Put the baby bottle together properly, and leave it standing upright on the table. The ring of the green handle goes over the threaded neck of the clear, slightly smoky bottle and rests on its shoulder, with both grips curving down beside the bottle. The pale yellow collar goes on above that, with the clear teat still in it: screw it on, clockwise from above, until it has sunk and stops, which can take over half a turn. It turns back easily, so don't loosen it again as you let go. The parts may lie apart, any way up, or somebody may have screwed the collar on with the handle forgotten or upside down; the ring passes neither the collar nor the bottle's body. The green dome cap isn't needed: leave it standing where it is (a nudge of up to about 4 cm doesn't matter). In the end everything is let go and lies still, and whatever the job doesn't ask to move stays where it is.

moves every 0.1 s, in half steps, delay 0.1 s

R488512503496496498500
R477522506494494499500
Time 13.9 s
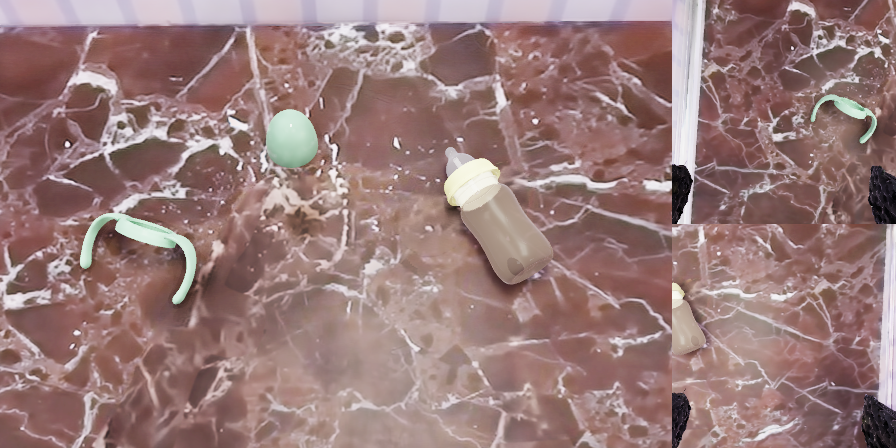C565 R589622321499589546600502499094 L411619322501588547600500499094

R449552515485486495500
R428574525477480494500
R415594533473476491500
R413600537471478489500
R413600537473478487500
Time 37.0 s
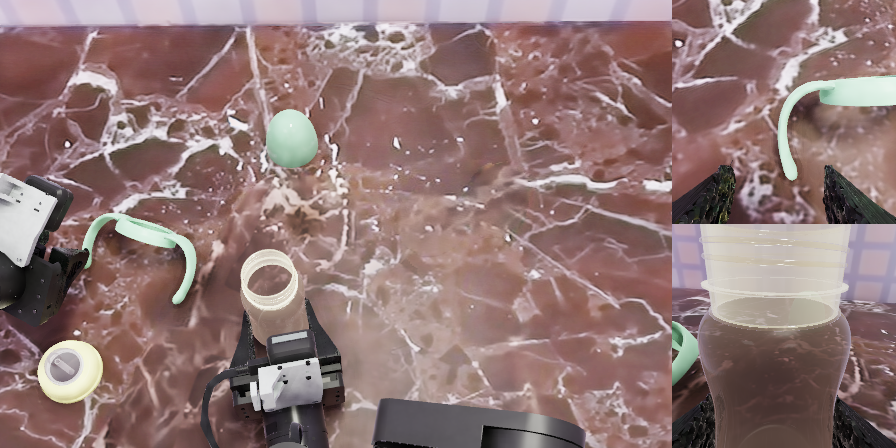C565 R481683314483501599599501517058 L426682331528574561588506453048

hold
L500504498
L500504498
L498502498
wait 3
L500504504
L501506510
L504516520
L507522529
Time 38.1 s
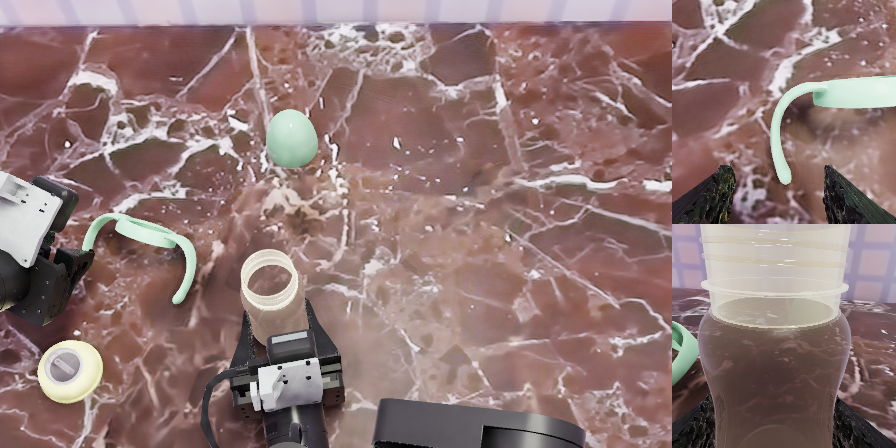C565 R481683314483501599599501517058 L427683331529575560587505451048

L506522536
L504516538506496501500
L498508538508494501500
L493500533508494503500
L493498529508494503500
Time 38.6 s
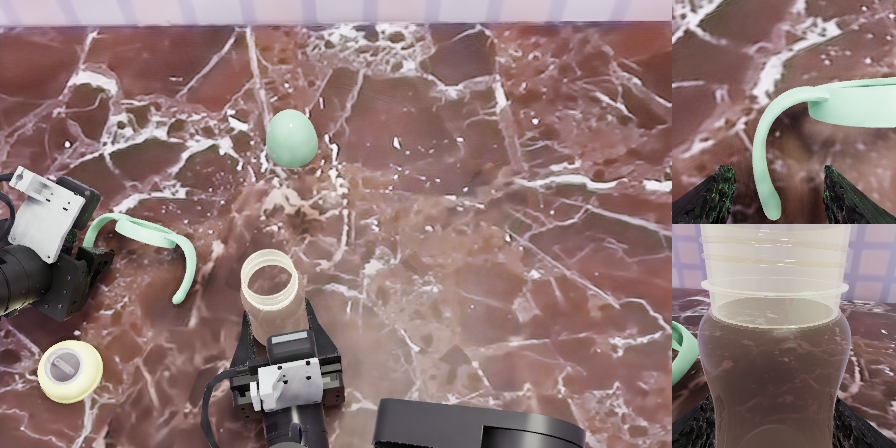C565 R481683314483501599599501517058 L430690334532575558586502450048

L495496529506494503500
L495502529504494502500
L494500525504494502500
L492496525506494503500
L493490527506494503500
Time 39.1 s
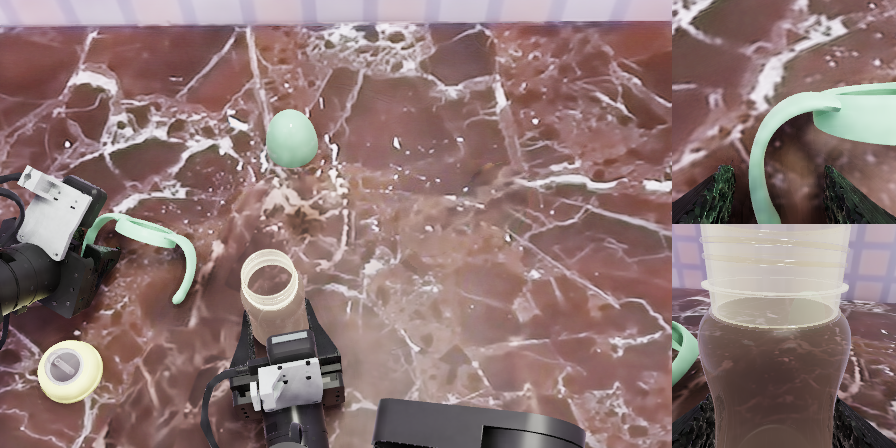C565 R481683314483501599599501517058 L431692336532575558586501450048

L492492523504494504500
L492494517502494502500
L492492517502494502500
L492490517504494502500
L490490517504494502500
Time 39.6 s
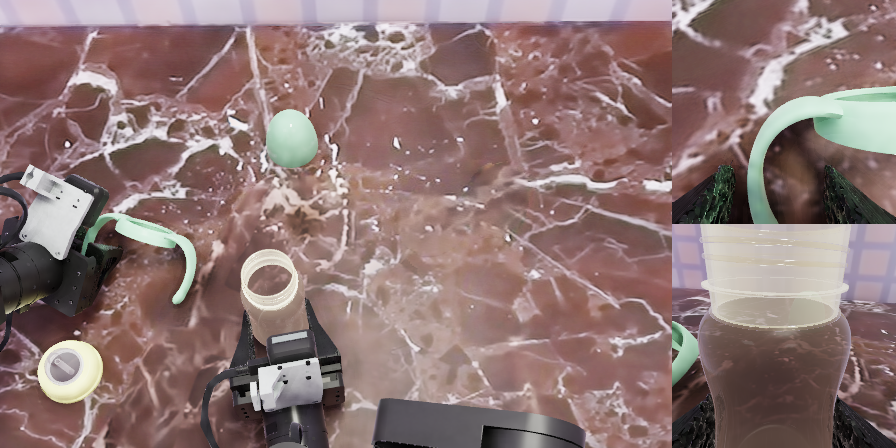C565 R481683314483501599599501517058 L431693337532575558587501450048

L490490517504494504500
L492490517502494504493
L492490517502494504493
L492490517504496502486
L493492513502498502486
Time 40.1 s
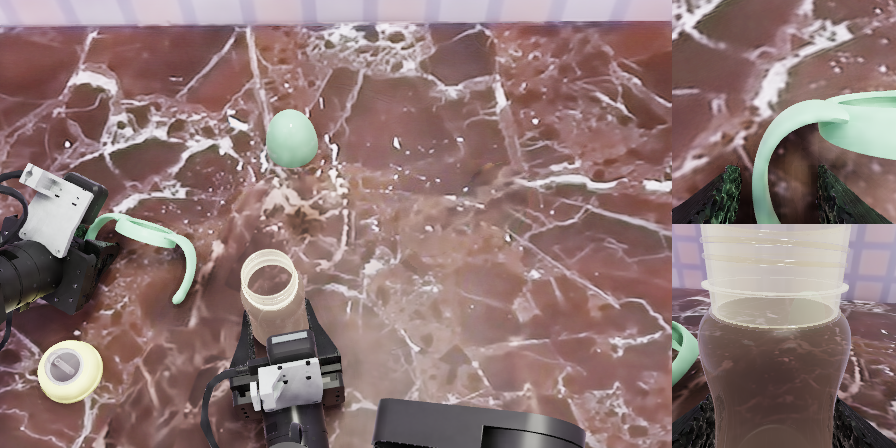C565 R481683314483501599599501517058 L431692337531575559587502451039

L495494509502498502486
L497496506502498502486
L496498502500498500486
L498500500500500500488
L500498500500500500490
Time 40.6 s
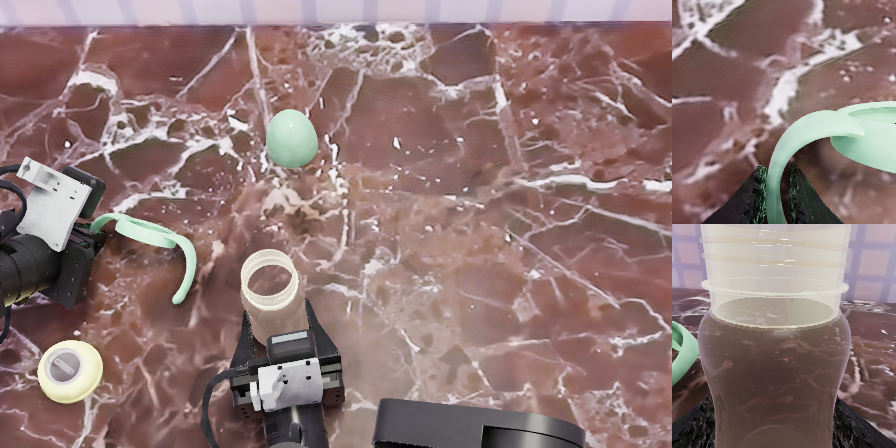C565 R481683314483501599599501517058 L430691339530574560588503452012

L500500500500500500493
L500500500500502500494
L500500498500502500494
L502502498500502500495
L504502498
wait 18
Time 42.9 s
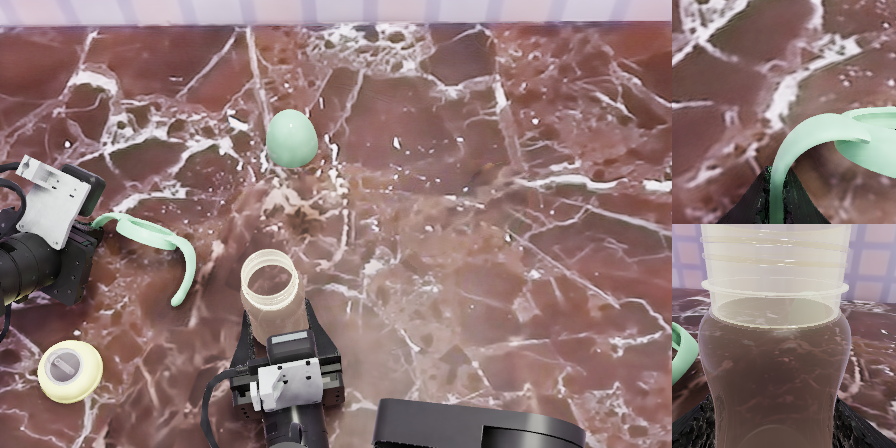C565 R481683314483501599599501517058 L430691339530574560588503452007

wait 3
R500500500500500500535
R500500500500500500535
R500500500500500500522
hold
hold
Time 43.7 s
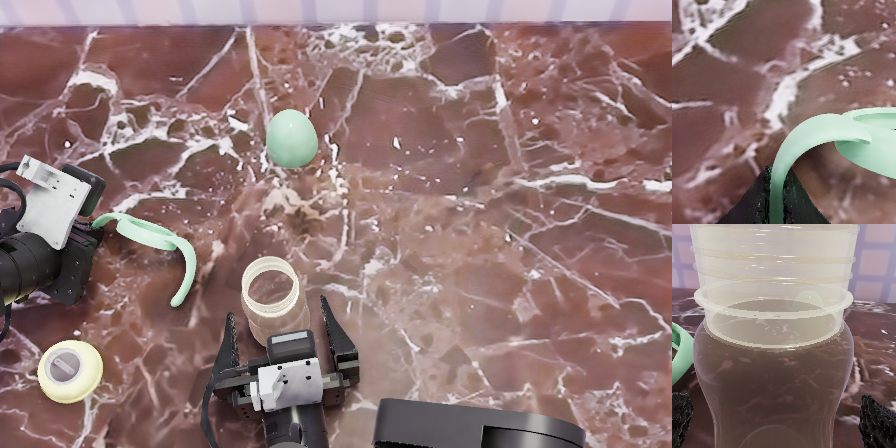C565 R481683314483501599599501517091 L430691339531574560588503452007

hold
R498488500502500502500
R496476500503500506500
R499470474 L498492498
R507470447 L498484498
R516478420500500496500 L500456498
R525488405497502490500 L502430498
R528460439486494483500 L514394501512502497493
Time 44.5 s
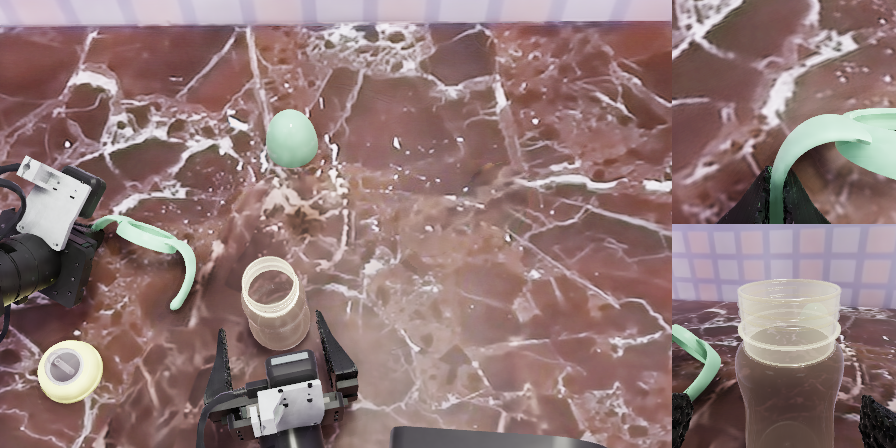C565 R480676306479500598598505521091 L431690338531575559587502451007

R528434475476484478500 L527368507525504491493
R524406518465472473500 L549358503541510486493
R512412543456460466500 L568354501550516479493
R509442553451452451500 L582354498556520472493
R497462549448444443500 L586354495559520470493
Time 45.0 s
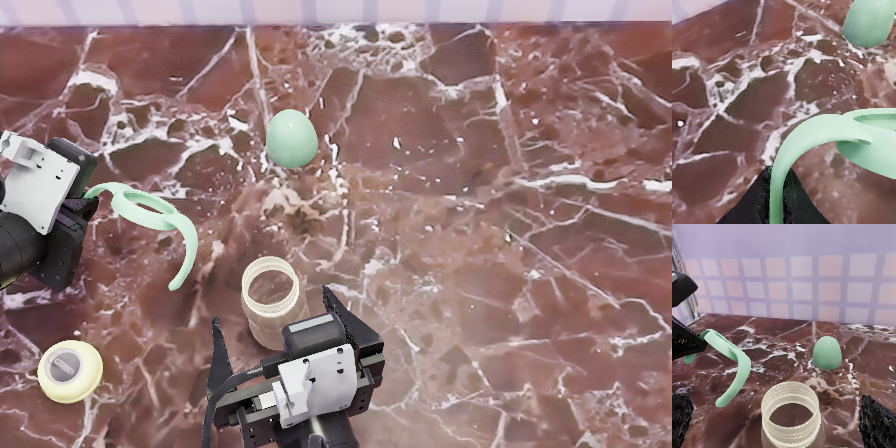C565 R484648305465511593593512533091 L437669338537561570584511447007

R487460535444438443500 L584348500563520468493
R489456527442434443500 L583334504569520467493
R492454521440432446500 L581326502573520467493
R495452515441430448500 L580320500575520466493
R497460508441432450500 L574320495573520465493
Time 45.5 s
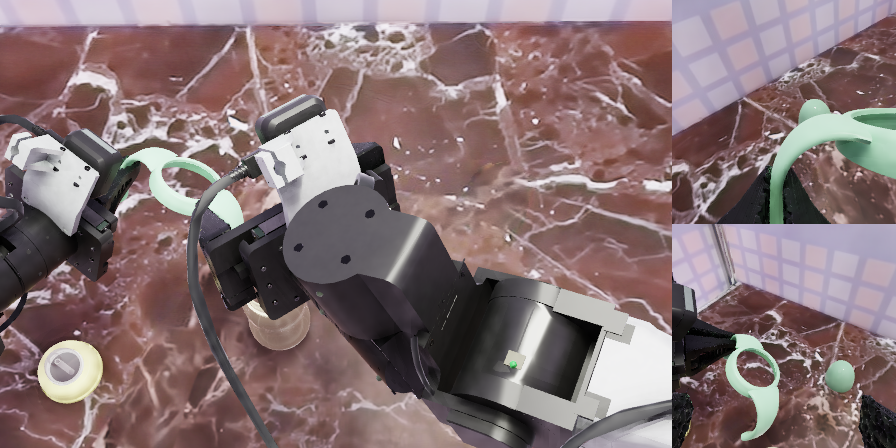C565 R483621320444539573581509558091 L453649338554531579577520439007

R494482505439432448500 L568320493571518465493
R497524490443442449500 L548348493559514470493
R504546478449452457500 L535378492546510473493
R510570463460466464500 L516404494532504479493
R509566467471478473500 L507420493524502481493
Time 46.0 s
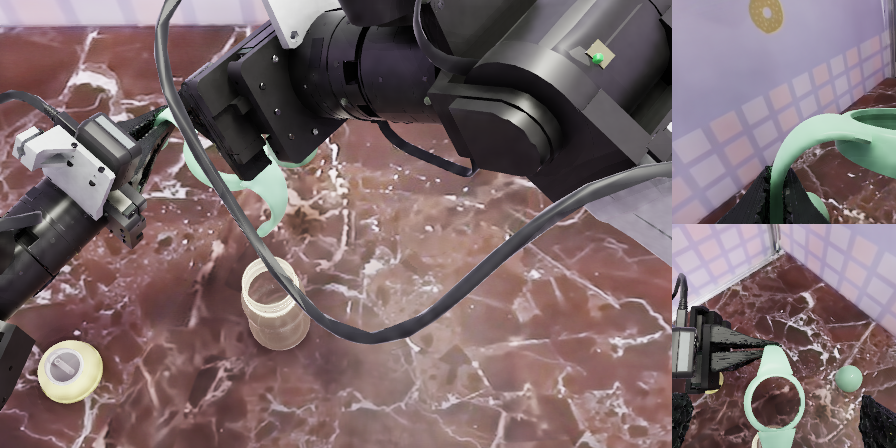C565 R481604327434562543563513577091 L465631338564501576573530438007

R506558477480486480500 L500432496519500484493
R499544492488492485500 L500440496515500484493
R496534502493494489500 L500446498513500487493
R495532507493496491500 L500448498511500487493
R495528507493496493500 L500454498509500489493
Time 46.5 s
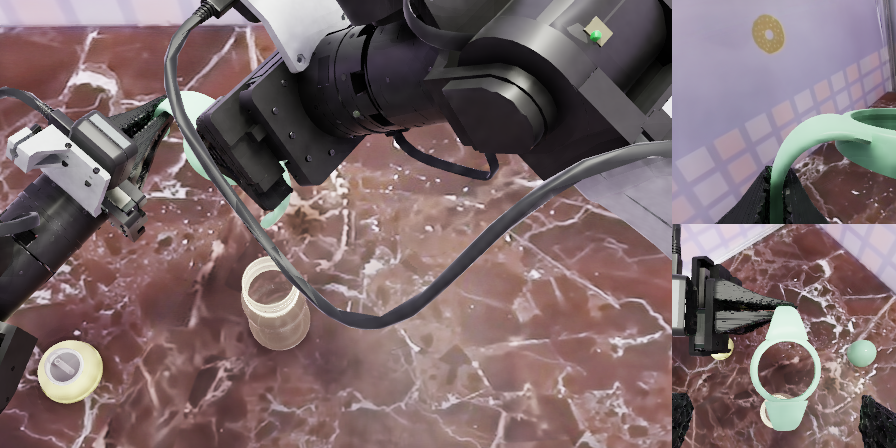C565 R483609322437570534559515579091 L465627337565495576573532440007

R498518504 L500462498509500491493
R500504502 L500470498507500493493
R500496500 L498482498
R500494502 L498490498
L498496498
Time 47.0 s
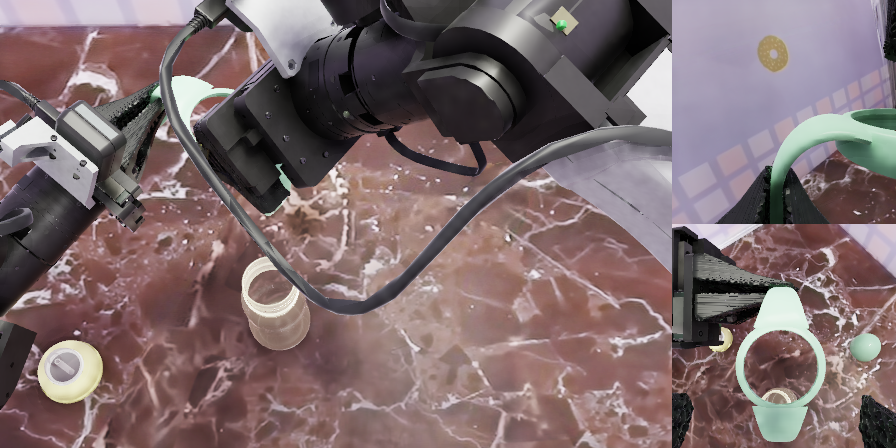C565 R482612323439573531558515580091 L466622337565489575574530440007

hold
hold
hold
hold
L498504502
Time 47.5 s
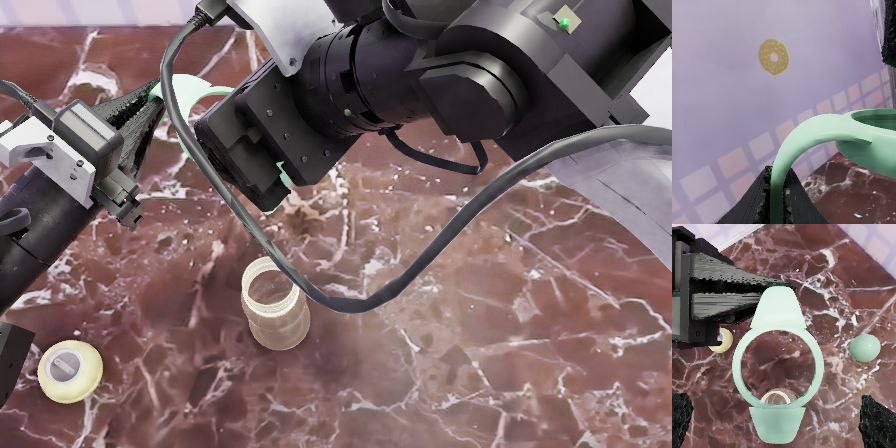C565 R483612323439573531558515580091 L465621337565488575574530440007

L498504502
L500504502
L500504502
L500504502
L500504502
L500504502
L498504502
L498504500
R492504503504502502500 L500504500
R487506507504502504500 L500504500
R479518512506502503500
R473526515509502505500
R471526515509502505500
R475512515511502507500
R477496510513502509500
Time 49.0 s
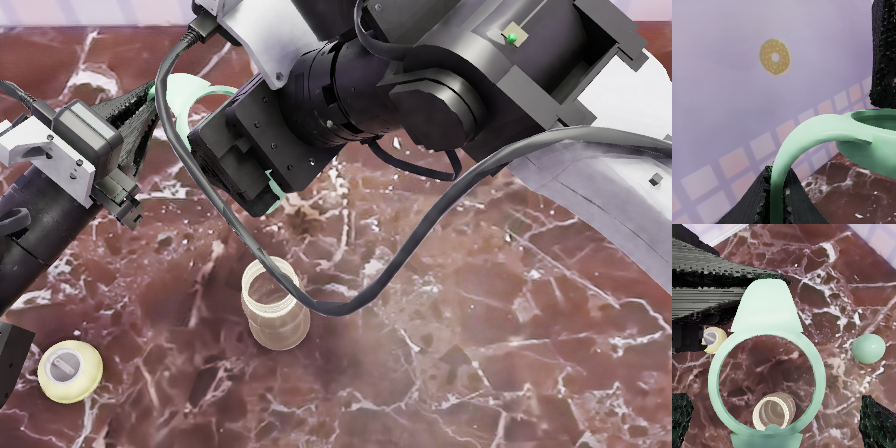C565 R480619325439573530558515580091 L465621337565488575575530441007

R479496508513502509500
R480500504511502507500
R482498502511502505500
R484494502511502505500
R490494497509500505500
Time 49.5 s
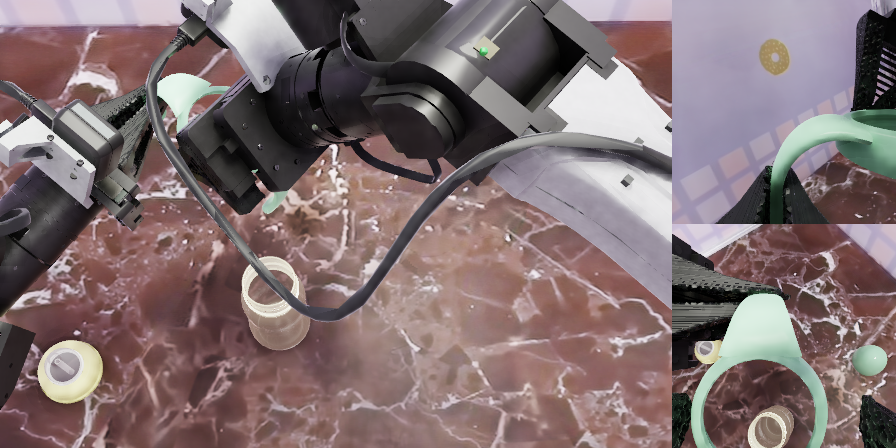C565 R477621328437571532558514580091 L465621337565488575575530441007

R495498494504500504500
R497496494
R497490492
R497488494506502503500
R497488494506502503500
R497488492504500504493
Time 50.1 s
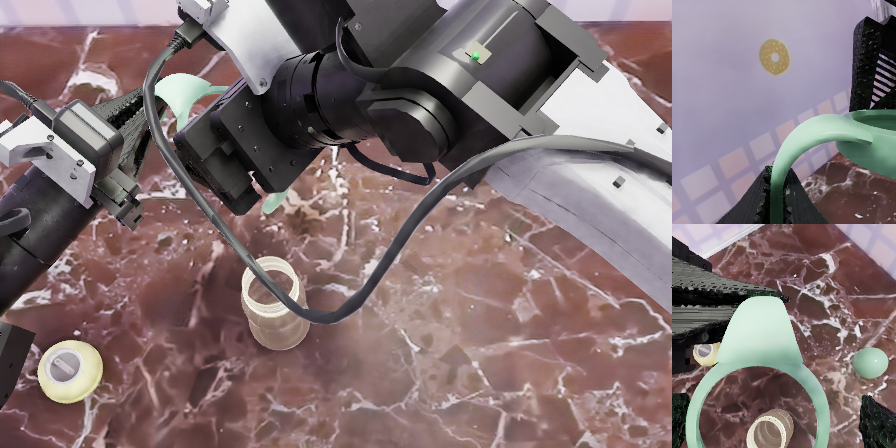C565 R477622328437571532558514580091 L465621337565488575575530441007

R497486492504500504493
R499482492504502504486
R502484496504502504486
R504488498504502502486
R504494502502502500486
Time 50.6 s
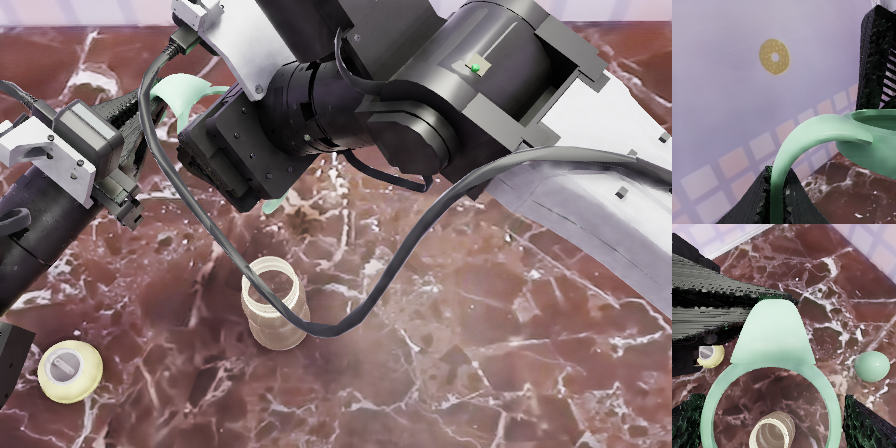C565 R476621327436569534557513581072 L465621337565488575575530441007

R502500502500502500486
R500504504498502498486
R502504504498502498486
R500504504498502498493
R500504504498502498493
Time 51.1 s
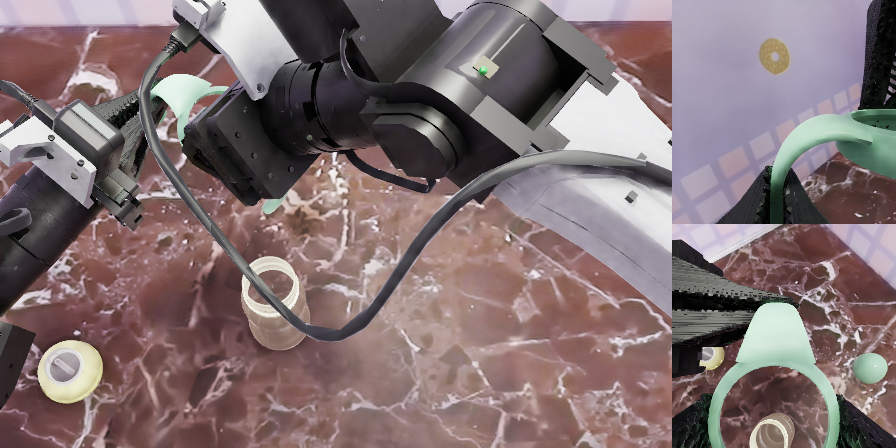C565 R476620327436569534557513581063 L465621337565488575575530441007

R502504504498502498493
R500504502
R500504502
R500504502
R500504504
R500504502
R498504500
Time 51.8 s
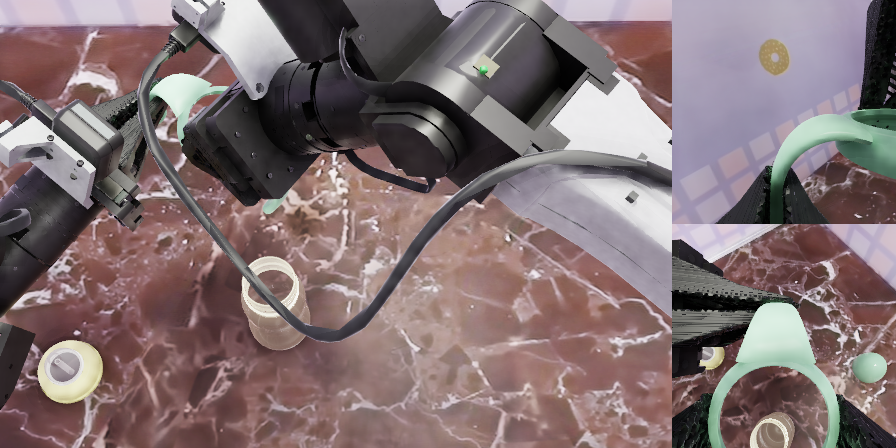C565 R476620326436569534557513581063 L465621337565488575575530441007

R498506500
R498504502
R500504502
R498504500
R498504500
R498504500
R500504502
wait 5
L500500502500500502521
L500500502500500502521
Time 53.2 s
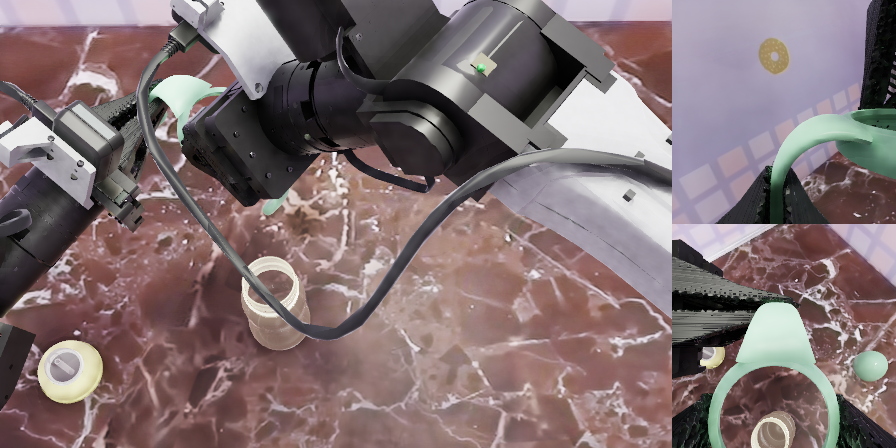C565 R476620326437570534558513580063 L465621337565488575575530441009

L500500500500502500516
hold
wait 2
R497516494500502496490 L493500493
R499528488495508492490 L486502485
R504560476486526481490 L468508461
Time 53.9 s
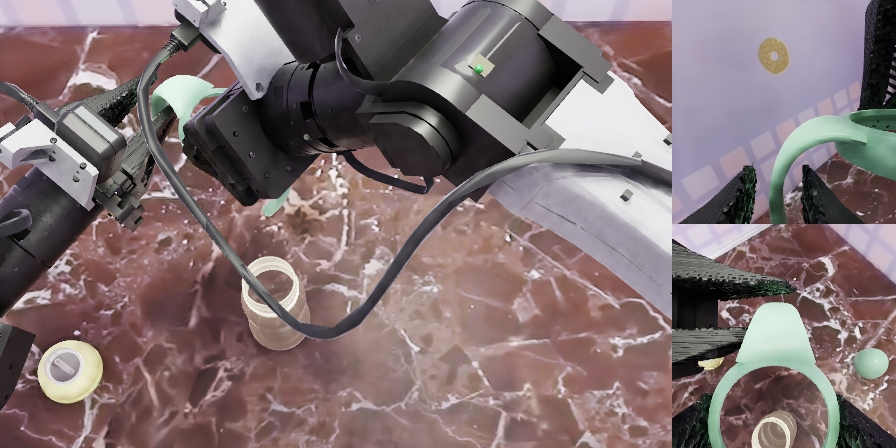C565 R476621327438570535560514579063 L465622337565488575574532441026

R506582457481540474490 L452508440498500498500
R518608442480554464490 L447524437479488494512
R540630436480566456490 L450538445461478490512
R544616457488560461490 L456566460438466486519
R542594480497548472490 L454598478422456484513
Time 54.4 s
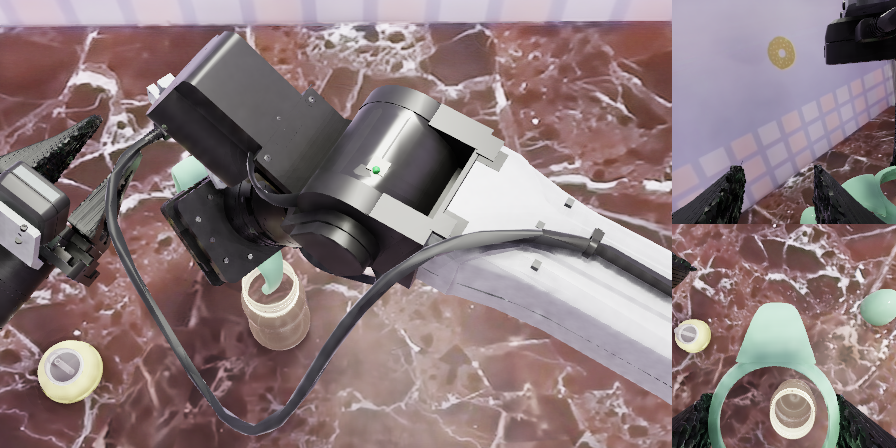C565 R475638317459582539577509563063 L456622325560490579578528444041

R536576498502534484490 L453618489412448485519
R527564505503522492490 L443614490410442485513
R511550507506512499490 L434594486416438486519
R500540504506506503490 L430578481422436486513
R496522504507504505490 L431572475426434485519
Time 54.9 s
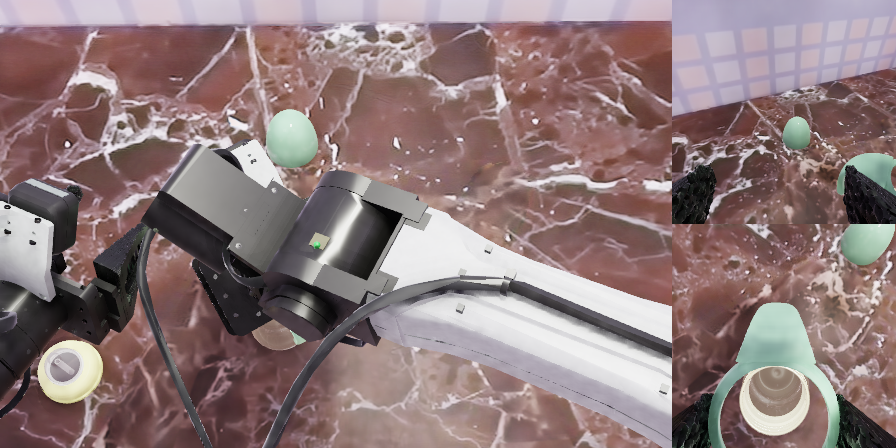C565 R481656315476588542587500550063 L451641320539529587592497460072

R496508502507504505490 L435572470428436485512
R498494502505504506490 L437574468428436487508
R504492500 L436576466429436489500
R508490497 L440570462429438489500
R510490495 L444566459431438489500
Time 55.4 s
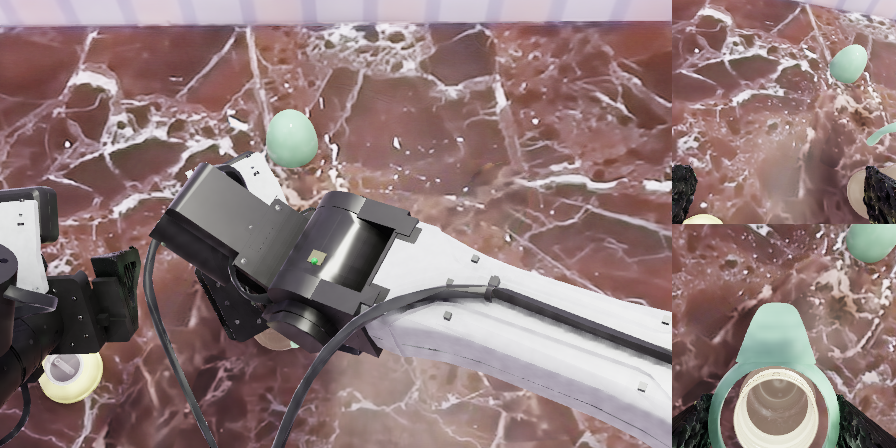C565 R480661315475587543587501549063 L442656315515566573598480498089

R510488495 L443562457433438489500
R508486495 L445562455432440487500
R508484495 L451560453432442487500
R508484495 L461556452432446485500
R508484495 L469554453434450482500
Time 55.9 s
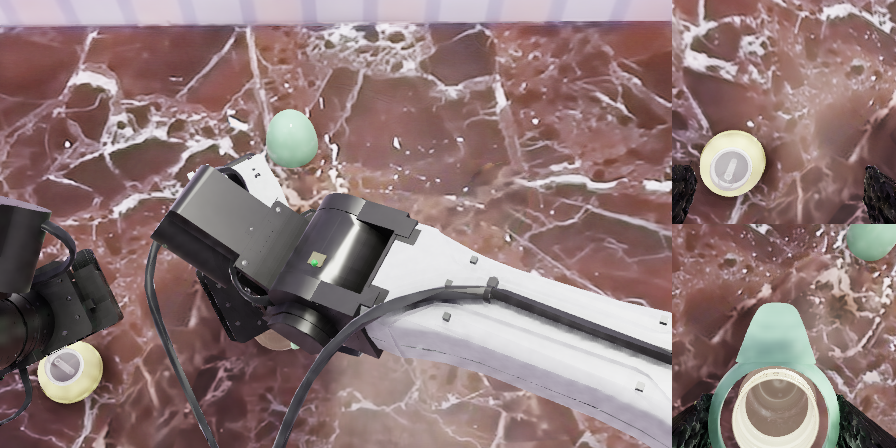C565 R480661315475587543587501548063 L432670308497592538590485541089

R508486495 L471552451434450482500
R508486495 L480538458448460485500
R508488497 L488524463459470490500
R506494497 L497504474475482492500
R506502497 L500494482483488496500
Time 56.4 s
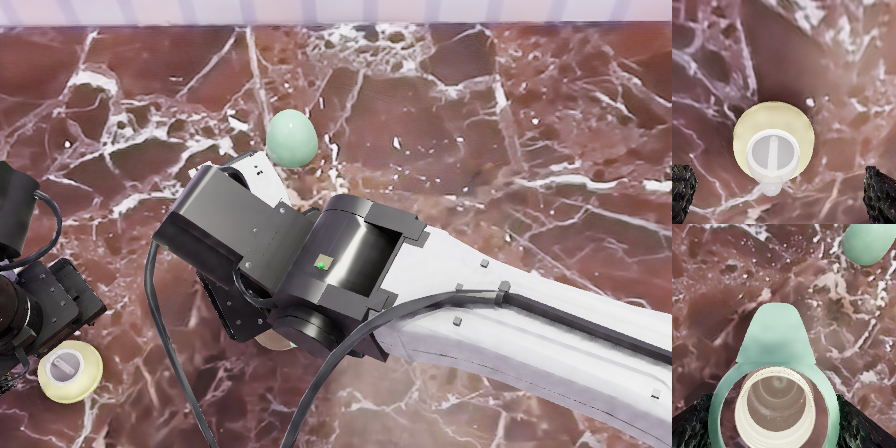C565 R480659315474586545588502548063 L427681303498600506576497565089

R504506498 L501490486490492497500
R504504498 L499490486490494499500
R502504498 L499492486490494499500
L499492486490494499500
L499494486492496499500
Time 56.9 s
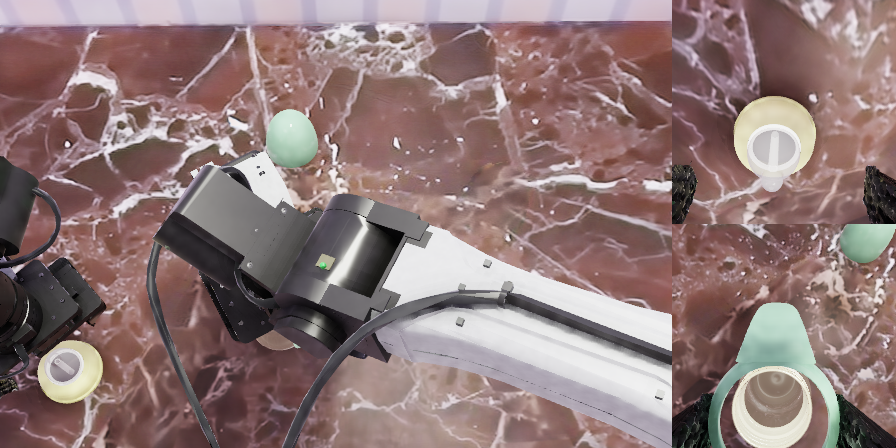C565 R481659315475586544588501548063 L427680303499600504574498567089

L499498488492498499500
L499500490
hold
hold
hold
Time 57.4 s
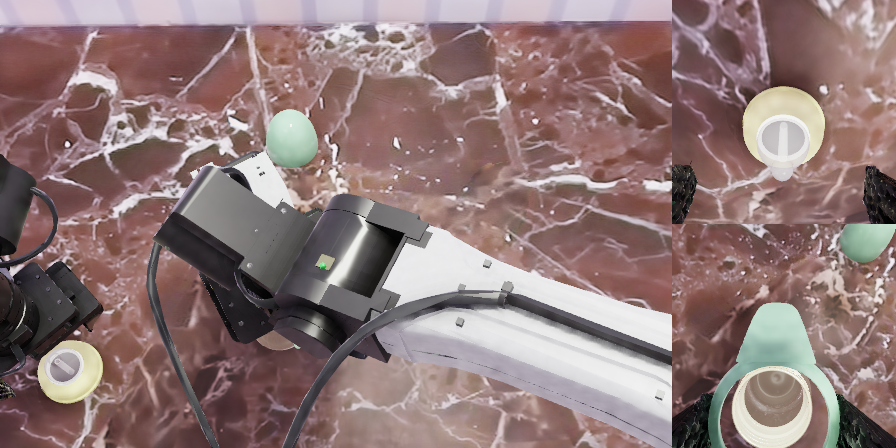C565 R481659315475586544588501548063 L427680301500600500573500568089

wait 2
R500506498
R499512494
R498510496
R496502498
R492494505
R492494505
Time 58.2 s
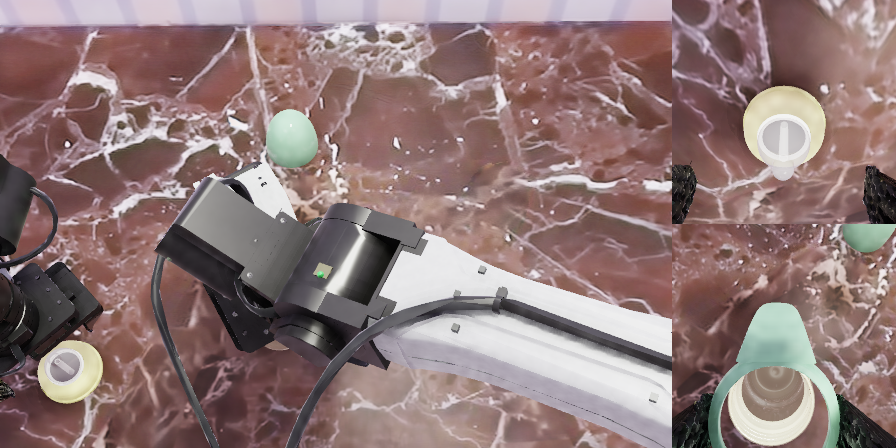C565 R482661313476587543588500548063 L427680301500600500573500568089

R492494505
R492494505
R492494505
R492494505
R494494505
R496496504
R498496502
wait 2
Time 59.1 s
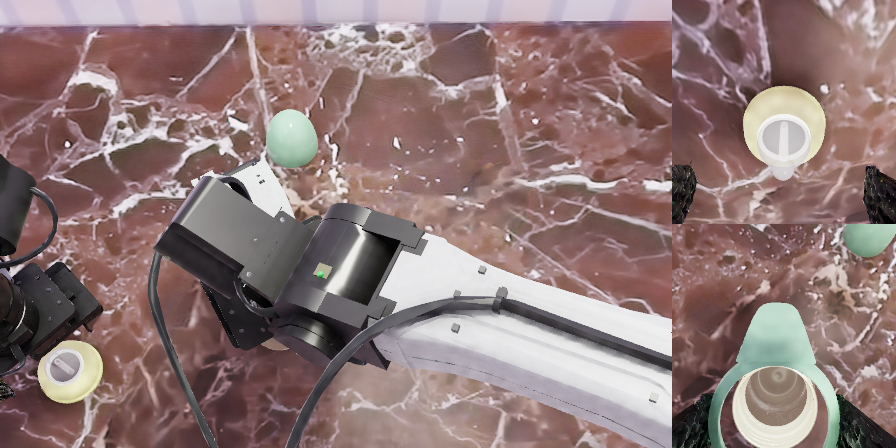C565 R481661314475586544588501548063 L427680301500600500573500569089

hold
R500500500500500498490
R500504500
R500510500498500496490
R500516500
R500518500497498494490
R500524500495498494490
R500528500495498492490
R500532500495500492490
R500538500495500490490
R500544500495500490490
R500548500495498490490
R500552500495498492490
R500554500495498494490
R500552500
R496550500498500498490
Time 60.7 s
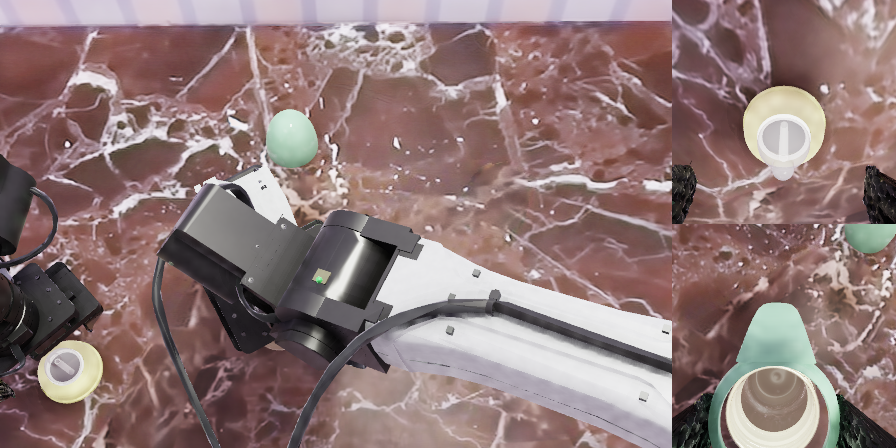C565 R481663314476586544588500548063 L427680301500600500573500569089

R496546500500500500490
R496546500
R496532500
R494522501
R496520500
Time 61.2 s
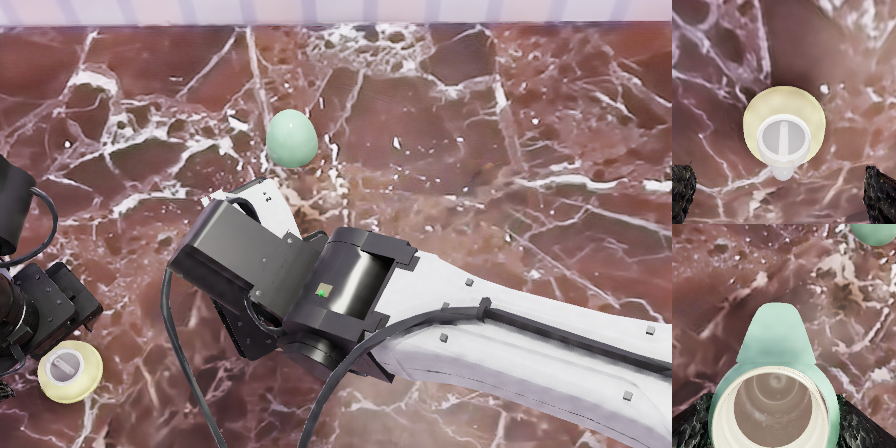C565 R481668314474586545588501548063 L427680301500600500573500569089

R498522498
R500524498
R500524498
R502524498
R502524498
R502518498
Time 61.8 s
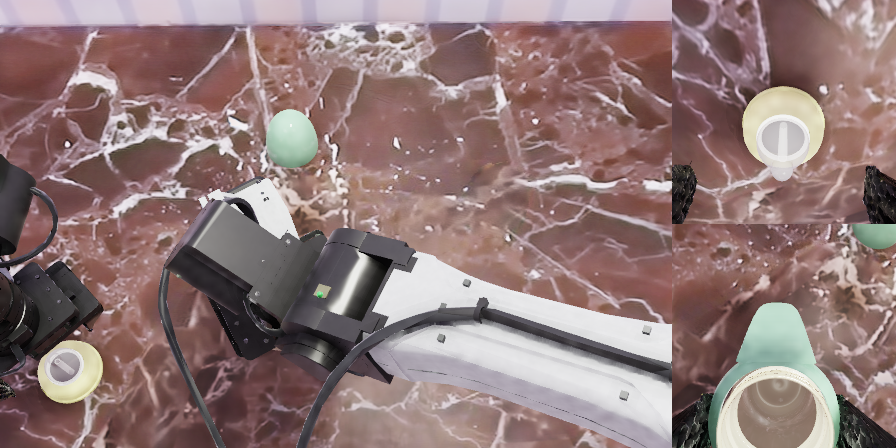C565 R481668314474586545588501548063 L427680301500600500573500569089

R502510498
R500502500
hold
hold
R500502500500500500522
R500502500500500500522
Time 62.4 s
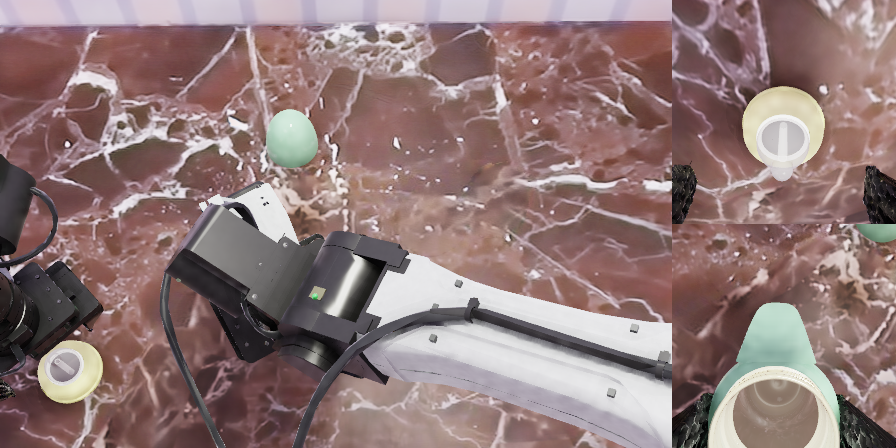C565 R481670314475586544588501548066 L427680301500600500573500569089

R500502500500500500514
hold
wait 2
R503490494 L500508504502500500500
R507480489 L503516506
R514454477 L505538506
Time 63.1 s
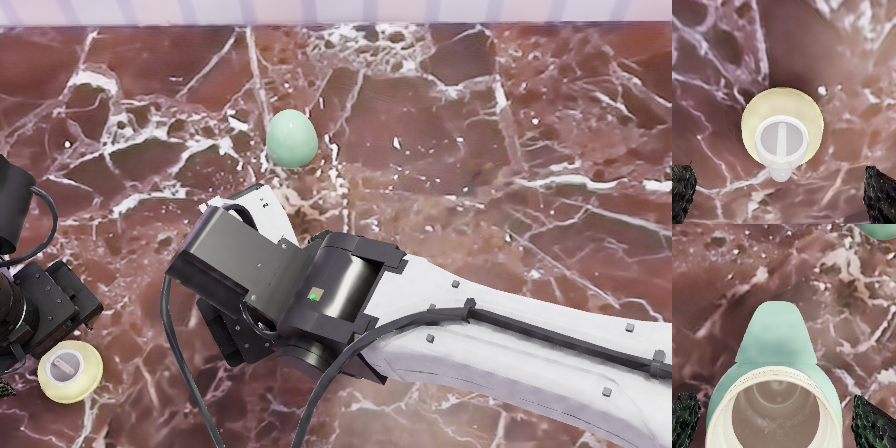C565 R481671314476586544588500548083 L427680301500600501573499569089

R522428464502500502500 L504560500
R525414453525508510505 L505570489
R525404447548516521505 L505568489
R521424450565524528500 L506550495
R511438467574530535500 L506538495
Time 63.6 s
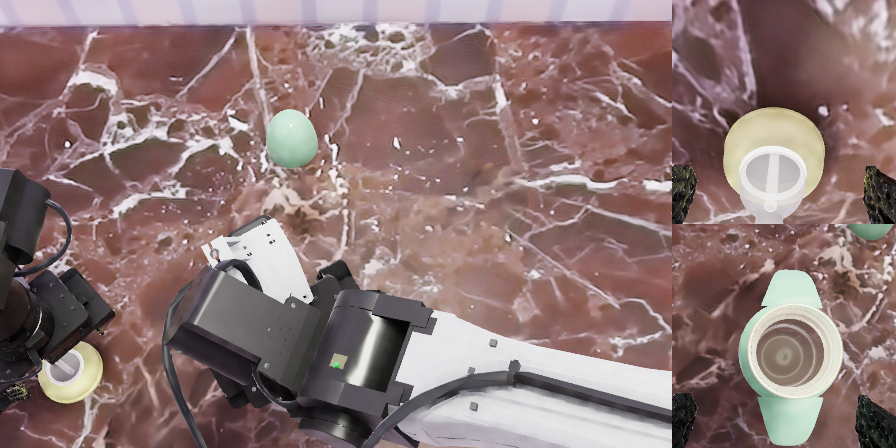C565 R483664304474580554588496548088 L427688302500600501573499568089

R505458485580536540500 L503526490
R503468492585538544500 L500520482
R501482490585538550500 L500518478494498501500
R497500488586538552500 L502516478494498501500
R500524496581538548500 L502514480494500501500
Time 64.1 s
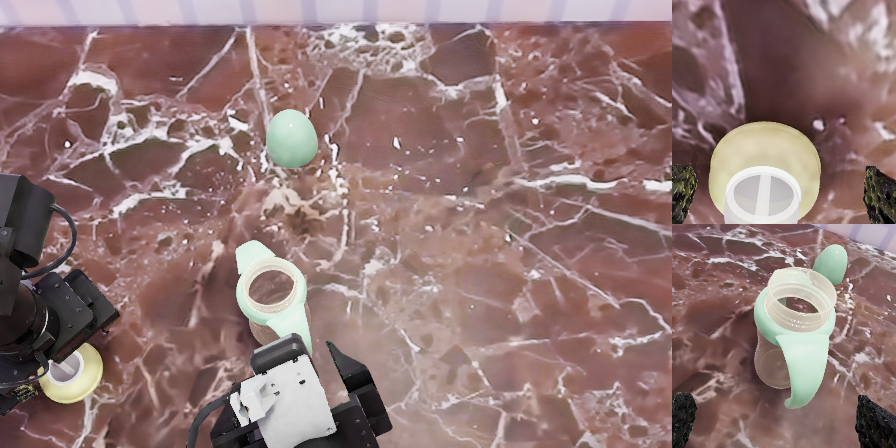C565 R485668294473543586593489535088 L427690304500600503573497568089

R500528504575534549500 L502514480494500501500
R498496522555528543500 L502514478494498501493
R495474531538522540500 L500512482494498501493
R503470526525516530500 L501506490496498500486
R508470521514512521500 L502502496498500500486
